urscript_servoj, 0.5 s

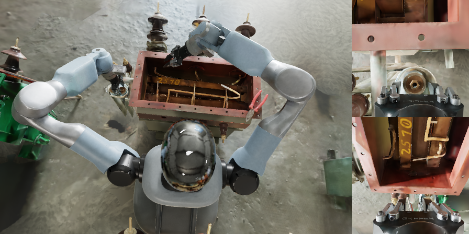R joints -113 -69 87 83 -89 25 46, 507 111 807, 1 64 -77, -100 2 0, 32. L joints 97 40 -46 -97 -42 11 56, 433 354 614, -1 -9 -100, -100 6 0, 55. Camera -42 33 1701, 30 1 -95, 7 -100 2
servoj([-1.9655, -1.1981, 1.5182, 1.4469, -1.5520, 0.4342, 0.8055]) # right
rq_move(176) # right
servoj([1.6926, 0.6999, -0.8043, -1.6991, -0.7409, 0.1862, 0.9842]) # left
rq_move(119) # left

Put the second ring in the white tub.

rq_move(175) # right
servoj([1.6381, 0.6981, -0.8028, -1.7025, -0.7476, 0.1913, 1.0332]) # left
rq_move(121) # left
